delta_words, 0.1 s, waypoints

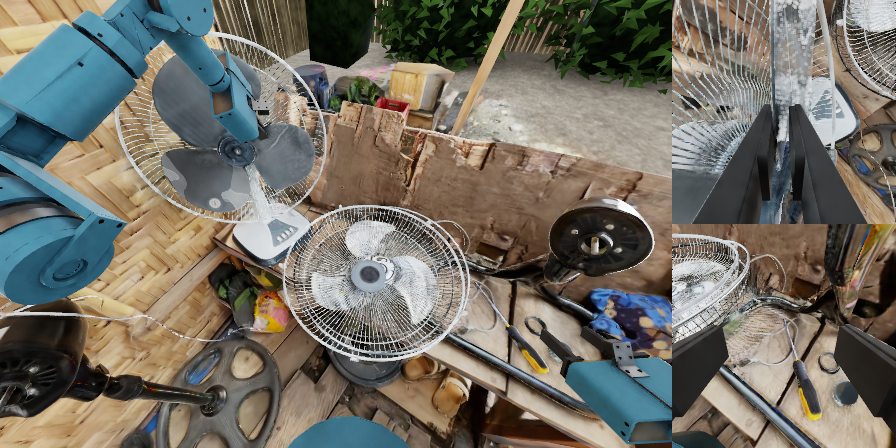R 412 504 121, -4 53 85, 100 0 4, 71. L -206 271 546, 13 88 46, 20 43 -88, 8. Camera 727, -5 76 65, 100 7 0

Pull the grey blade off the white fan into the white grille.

R right 0 tipaway 0 open 1 L right 1 up 1 near 5 ccw 1 close 7
